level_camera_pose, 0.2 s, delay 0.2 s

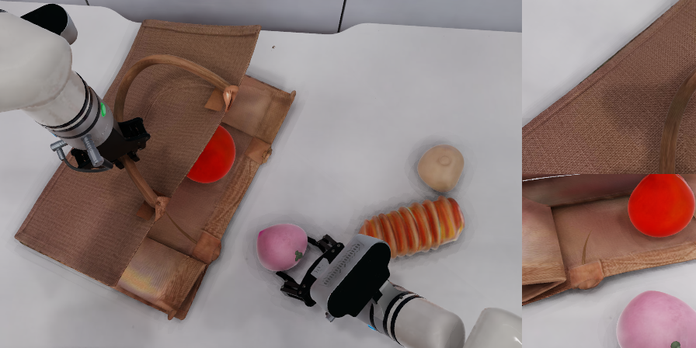R 55 916 170, -53 73 44, 65 1 76, 55. L -167 778 275, 9 99 9, 89 -12 43, 13. Camera 937, 0 95 31, 100 0 0
R514729292447573544565501576055 L458695319509599509589488543013

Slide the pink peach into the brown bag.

R502728298444571542561500579055 L458695319509599509589488543000
